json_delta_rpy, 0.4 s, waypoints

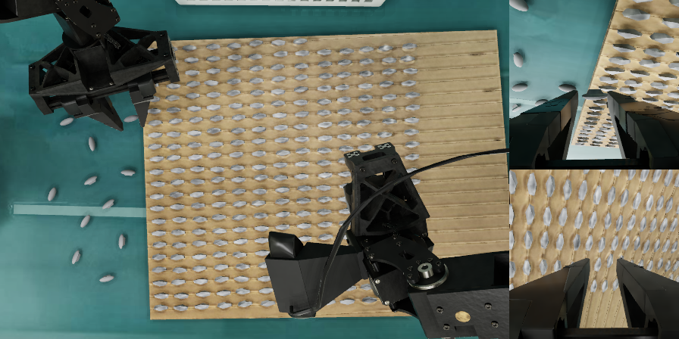R -1 -92 90, 38 10 -92, 89 24 40, 14. L 92 181 54, -42 -9 -90, 25 -97 -2, 17. Camera -5 10 686, 5 3 -100, 1 -100 -3

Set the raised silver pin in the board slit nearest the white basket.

{"right": {"position": {"x": -31.2, "y": 70.8, "z": 9.6}, "rotation": {"roll": 4.0, "pitch": -15.1, "yaw": 8.1}, "grip": 0.24}, "left": {"position": {"x": -55.5, "y": -80.2, "z": 19.3}, "rotation": {"roll": -2.1, "pitch": 0.6, "yaw": 5.0}, "grip": 0.23}}
